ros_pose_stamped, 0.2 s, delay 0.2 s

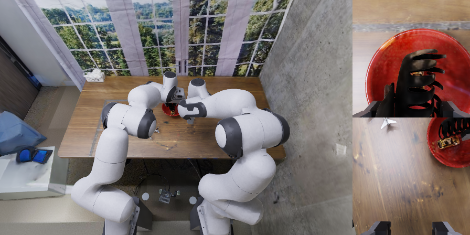R 508 -147 190, 0 1 -100, 97 -26 0, 42. L 653 -11 102, 0 0 -100, -1 -100 0, 49. Camera -132 -32 1125, 55 -1 -83, -1 -100 1
right_pose: {position: {x: 0.5078, y: -0.1469, z: 0.1897}, orientation: {x: -0.792, y: -0.610, z: -0.004, w: 0.001}}
right_gripper: {position: 0.0420}
left_pose: {position: {x: 0.6528, y: -0.0107, z: 0.1019}, orientation: {x: -1.000, y: 0.004, z: -0.002, w: 0.000}}
left_gripper: {position: 0.0490}

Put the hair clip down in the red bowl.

left_pose: {position: {x: 0.6594, y: -0.0173, z: 0.0494}, orientation: {x: -1.000, y: 0.001, z: 0.002, w: 0.000}}
left_gripper: {position: 0.0448}
